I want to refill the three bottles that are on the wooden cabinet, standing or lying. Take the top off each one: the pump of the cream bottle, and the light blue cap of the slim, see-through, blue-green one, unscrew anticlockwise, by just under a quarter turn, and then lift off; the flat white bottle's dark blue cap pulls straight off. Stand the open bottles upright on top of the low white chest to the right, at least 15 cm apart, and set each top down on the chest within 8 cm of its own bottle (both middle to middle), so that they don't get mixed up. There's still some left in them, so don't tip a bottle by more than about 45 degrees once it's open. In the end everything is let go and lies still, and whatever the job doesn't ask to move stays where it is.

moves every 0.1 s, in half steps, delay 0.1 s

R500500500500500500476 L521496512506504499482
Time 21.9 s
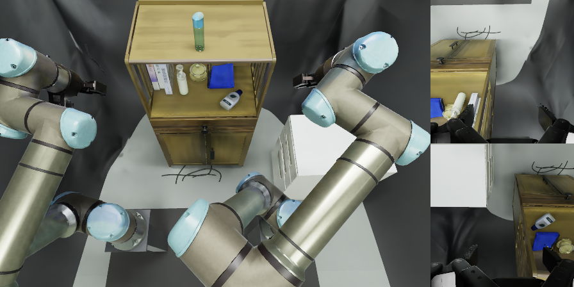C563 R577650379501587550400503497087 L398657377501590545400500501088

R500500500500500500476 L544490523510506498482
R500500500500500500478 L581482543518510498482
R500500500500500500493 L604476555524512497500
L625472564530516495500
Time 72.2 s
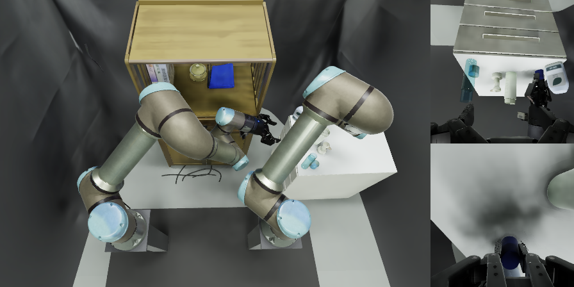C563 R632788429485598509444499417026 L577746390586551505495500600088

R500500500500500500525
R500500500500500500518
R500476500500500500506
R500454500
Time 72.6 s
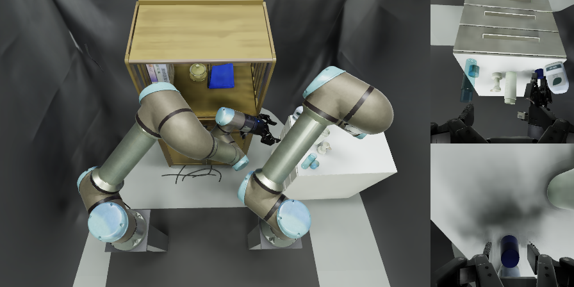C563 R632788429485598509444499417051 L577746390586551505495500600088

R500412502
R500390502
R500374502
R503376503
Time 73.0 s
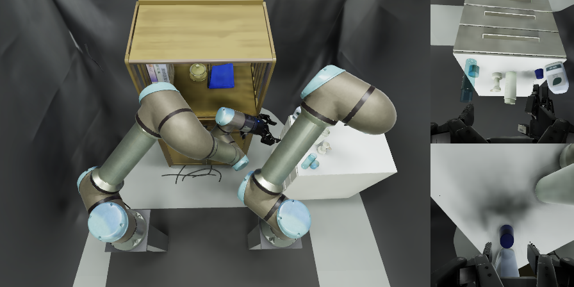C563 R631771429485598509444499417051 L577746390586551505495500600088

R503398503
R503418503
R500456502
R503476503
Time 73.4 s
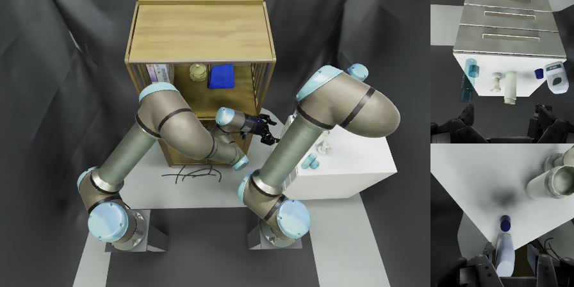C563 R631756429485598509444499417051 L577746390586551505495500600088

R500494502
R502494502
R500496502
R500496502
R500496502
R502496500
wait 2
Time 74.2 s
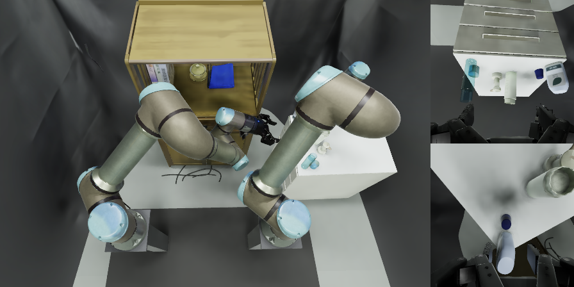C563 R632755429485598509444499417051 L577746390586551505495500600088

hold
hold
hold
hold
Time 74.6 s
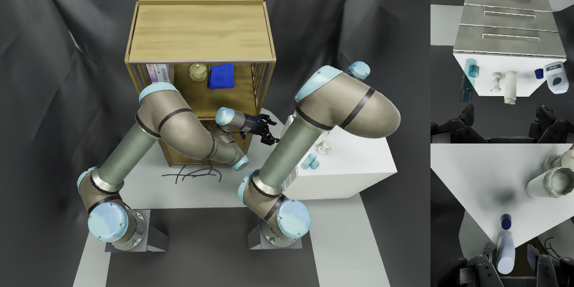C563 R632755429485598509444499417051 L577746390586551505495500600088

hold
hold
hold
hold
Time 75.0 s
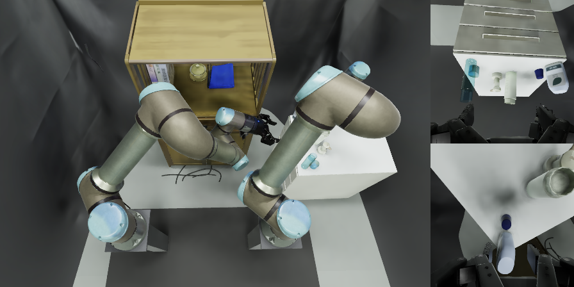C563 R632755429485598509444499417051 L577746390586551505495500600088

hold
hold
hold
hold
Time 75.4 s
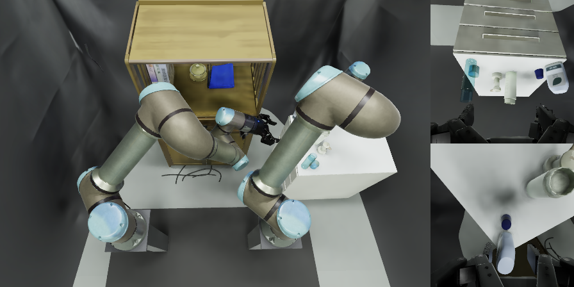C563 R632755429485598509444499417051 L577746390586550505495500600088

done
